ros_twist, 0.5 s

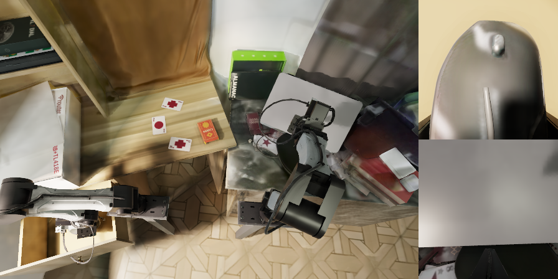R 313 -357 105, 62 -29 -73, -41 -91 1, 0. L -56 496 -195, -10 44 -89, 96 29 4, 71. Camera -153 -23 848, 46 2 -89, 6 -100 1

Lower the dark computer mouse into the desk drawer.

right_twist: {linear: {x: 0.000, y: 0.000, z: 0.000}, angular: {x: 0.00, y: 0.00, z: 0.00}}
right_gripper: {position: 0.000}
left_twist: {linear: {x: 0.001, y: 0.000, z: -0.024}, angular: {x: 0.01, y: 0.00, z: 0.00}}
left_gripper: {position: 0.096}
